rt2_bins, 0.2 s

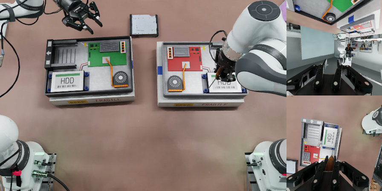R 283 -263 266, 0 0 -100, -98 -18 0, 24. L 455 204 328, -71 -70 -4, 71 -71 0, 40. Camera -95 19 1042, 35 0 -94, 0 -100 0

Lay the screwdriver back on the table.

0 128 128 128 128 128 128 255 128 128 128 128 128 128 141
